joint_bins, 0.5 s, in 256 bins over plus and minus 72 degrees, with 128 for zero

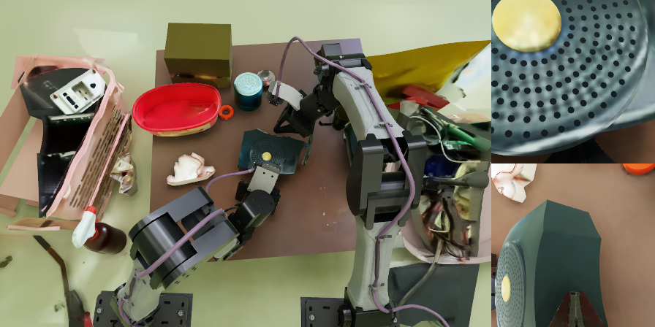R joints 7 133 112 -73 -40 -63, 420 -67 96, -13 63 -76, 90 -24 -36, 0. L joints -49 120 33 59 -24 -14, 327 -46 12, 83 -34 -45, -37 -93 1, 0. Camera 51 3 855, 34 1 -94, 3 -100 0

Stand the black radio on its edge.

132 104 101 148 130 134 0 121 115 114 126 122 122 1
